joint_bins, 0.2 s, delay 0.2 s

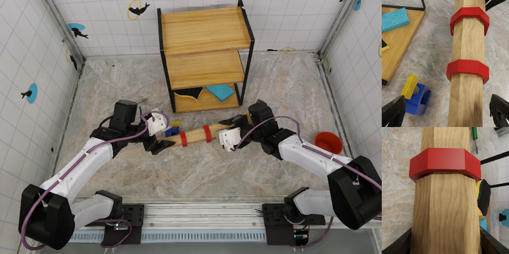R joints 29 73 34 0 -24 -78, 273 -78 125, 43 69 -58, 68 17 71, 54. L joints -21 64 40 -25 34 38, 244 114 160, 32 -72 -62, -93 -36 -8, 81. Camera -179 5 951, 49 3 -87, 0 -100 -4

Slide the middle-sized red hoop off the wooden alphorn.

128 128 128 128 128 128 110 126 128 127 129 128 128 218
